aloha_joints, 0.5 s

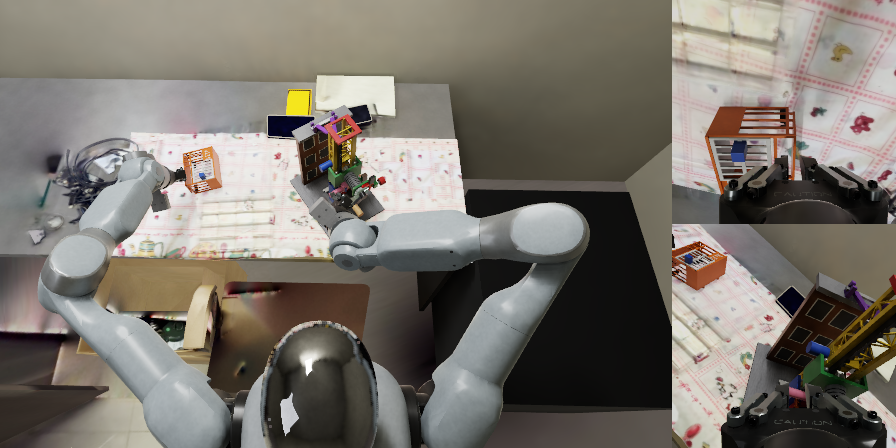R joints 64 61 -92 121 125 -22 54, 532 -10 254, 74 15 -65, 52 -74 42, 18. L joints -45 -45 109 -58 42 -32 9, 706 452 82, 51 0 -86, -19 98 -11, 14. Camera -1 -19 1221, 43 -1 -90, -2 -100 0
[-0.786, -0.782, 1.895, -1.013, 0.735, -0.551, 0.151, 0.14, 1.109, 1.059, -1.606, 2.111, 2.184, -0.379, 0.934, 0.18]

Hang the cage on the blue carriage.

[-0.783, -0.786, 1.900, -1.005, 0.734, -0.548, 0.147, 0.13, 1.109, 1.059, -1.606, 2.111, 2.184, -0.379, 0.934, 0.19]
